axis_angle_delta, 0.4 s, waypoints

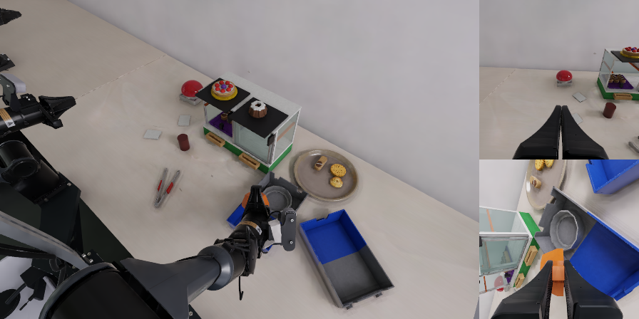R 317 -251 110, 74 23 -63, -50 -44 -75, 12. L 180 313 242, 97 4 -23, 4 -100 -1, 0. Camera 44 -403 698, 48 40 -78, 65 -76 0

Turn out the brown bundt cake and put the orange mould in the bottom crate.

right position: -0.5 -0.1 -2.7; rotation: 0.48 0.85 -0.23 1.1; gripper: 0.0
left position: 0.0 0.0 0.0; rotation: -0.74 -0.63 0.24 0.1
